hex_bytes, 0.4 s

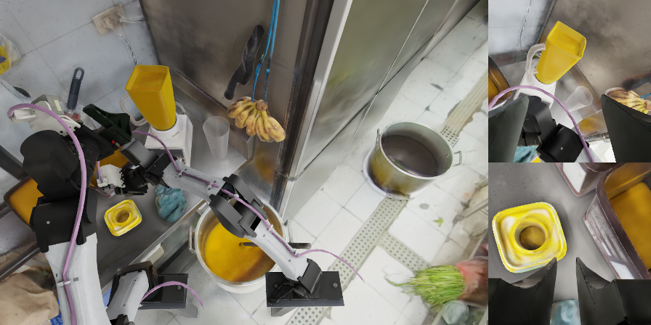R -377 859 404, -80 58 -14, -30 -20 93, 22. L -296 513 404, -7 13 99, 87 -47 13, 87. Camera 963, 0 86 51, 100 0 0

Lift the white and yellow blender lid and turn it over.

7FB7FE8118197F7809BF3800800800800800800000
